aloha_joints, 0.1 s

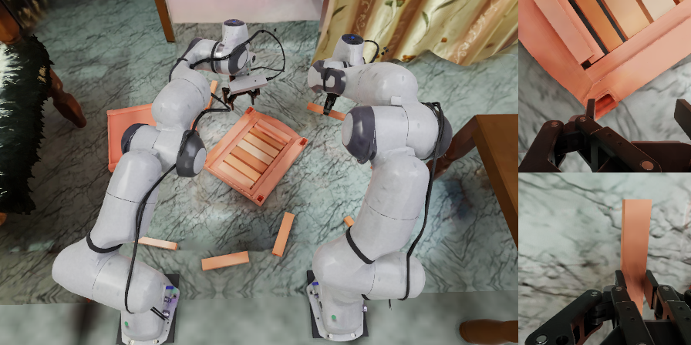R joints -10 33 7 -99 -4 131 -69, 665 -343 101, 0 1 -100, -91 41 1, 23. L joints -20 63 -4 -45 -3 100 -40, 692 -4 99, -18 -6 -98, -31 95 0, 80. Camera -129 -30 1114, 46 -3 -89, -3 -100 2
[-0.346, 1.095, -0.076, -0.791, -0.046, 1.737, -0.702, 0.90, -0.171, 0.574, 0.117, -1.730, -0.065, 2.294, -1.201, 0.26]

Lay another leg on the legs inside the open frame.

[-0.327, 1.092, -0.067, -0.807, 0.002, 1.789, -0.559, 0.91, -0.106, 0.481, 0.119, -1.858, -0.066, 2.330, -1.057, 0.00]
